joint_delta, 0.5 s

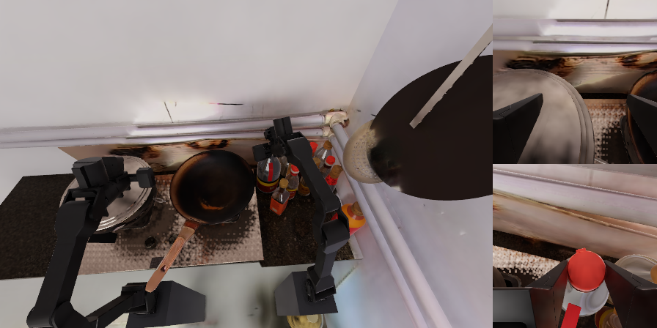R joints 14 108 113 -52 -1 0, 490 -189 279, 67 17 -72, 24 -97 -1, 31. L joints -1 68 81 -42 -1 0, 357 307 358, 87 0 -49, 0 -100 0, 86. Camera -60 -62 885, 62 -3 -79, -6 -100 -2

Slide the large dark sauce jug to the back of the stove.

R499526537506502499469
